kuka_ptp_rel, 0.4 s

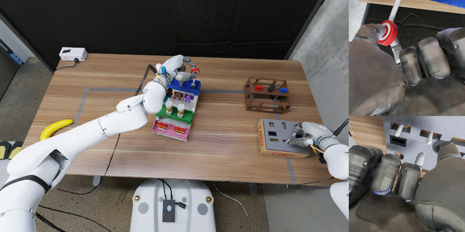R joints -91 -52 29 -119 -33 -22 39, 443 -498 115, 0 0 -100, -81 59 0, 20, tips -60 -149 228, -58 -176 228, -28 -145 132, -7 -147 129, 13 -153 122. L joints 1 36 69 -105 -21 38 20, 667 -84 265, 18 -68 -71, 97 25 1, 8, tips -62 158 214, -63 176 216, -33 152 123, -12 153 120, 8 159 113. Camera 157 1 848, 46 0 -89, 1 -100 0

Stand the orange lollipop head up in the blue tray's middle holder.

R: PTP_REL {A1 0.62, A2 0.72, A3 -3.62, A4 2.59, A5 -0.86, A6 0.85, A7 -3.75}
R: GRIP(23.0)
L: PTP_REL {A1 -0.22, A2 0.24, A3 0.80, A4 -0.09, A5 0.64, A6 0.02, A7 -0.45}
L: GRIP(0.0)
